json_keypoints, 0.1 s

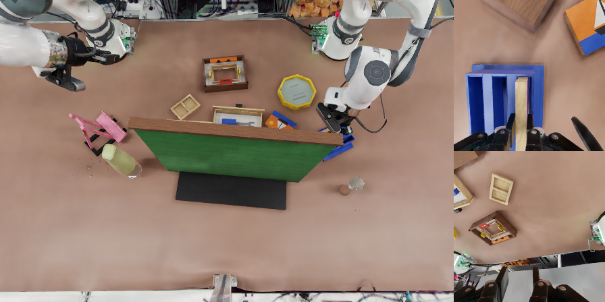R 309 -341 358, -52 39 -76, -45 -88 -15, 31. L 433 425 81, 2 1 -100, -90 -44 -2, 14. Camera 870 30 1042, -34 -1 -94, 0 100 -2
{"right": {"points": [371.9, -387.8, 449.0, 320.9, -318.4, 361.7, 298.0, -363.0, 354.3]}, "left": {"points": [431.3, 424.4, 200.8, 418.0, 418.0, 80.5, 448.5, 432.8, 81.1]}}

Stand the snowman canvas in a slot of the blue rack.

{"right": {"points": [371.9, -387.8, 449.0, 320.9, -318.3, 361.7, 298.0, -363.0, 354.3]}, "left": {"points": [431.4, 424.4, 200.7, 424.3, 421.0, 80.6, 442.3, 429.7, 80.9]}}
